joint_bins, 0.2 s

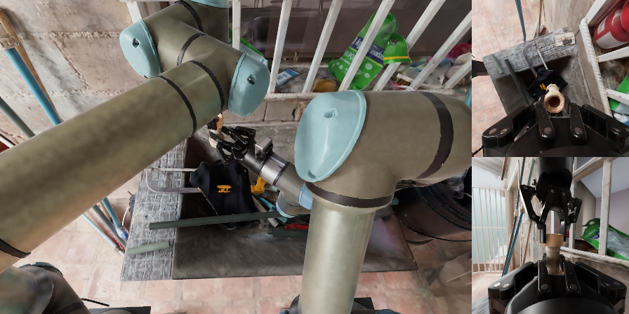R joints 88 -52 133 -261 -39 -179, 498 29 219, 65 76 0, 76 -65 0, 32. L joints 49 -81 88 -97 -91 69, 503 33 271, 0 0 -100, 94 -33 0, 45. Camera 80 -1 757, 53 -3 -85, -3 -100 1

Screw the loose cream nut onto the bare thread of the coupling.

128 128 128 128 128 128 1 128 129 128 128 128 160 15
